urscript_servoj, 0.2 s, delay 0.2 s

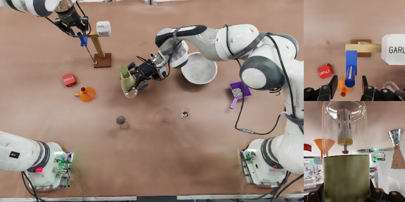R joints 32 48 17 -95 84 119 39, 332 143 136, -49 84 -22, -86 -51 -1, 68. L joints -17 0 -4 -118 0 119 -24, 516 337 293, 1 0 -100, 7 -100 0, 45. Camera -82 9 1055, 33 0 -94, -1 -100 -1
servoj([0.5525, 0.8337, 0.2999, -1.6510, 1.4654, 2.0744, 0.6801]) # right
rq_move(50) # right
servoj([-0.2961, 0.0000, -0.0770, -2.0541, -0.0062, 2.0773, -0.4262]) # left
rq_move(121) # left

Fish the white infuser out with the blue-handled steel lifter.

rq_move(171) # right
servoj([-0.2966, 0.0295, -0.0775, -2.0730, -0.0032, 2.1200, -0.4258]) # left
rq_move(122) # left
